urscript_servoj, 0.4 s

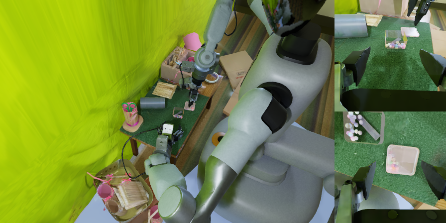R joints 55 64 -115 123 149 -8 39, 336 -102 52, 15 7 -99, 39 -92 0, 64. L joints 25 -22 53 -99 -47 -24 27, 345 76 60, 25 -92 -31, -97 -26 0, 70. Camera 21 735 1042, 30 -56 -77, -88 -47 0
servoj([0.9513, 1.1135, -2.0088, 2.1448, 2.6091, -0.1379, 0.6722]) # right
rq_move(77) # right
servoj([0.4295, -0.3898, 0.9264, -1.7360, -0.8141, -0.4229, 0.4692]) # left
rq_move(62) # left

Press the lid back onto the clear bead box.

servoj([0.9071, 1.0567, -1.9870, 2.1657, 2.6295, -0.0755, 0.7384]) # right
rq_move(53) # right
rq_move(61) # left
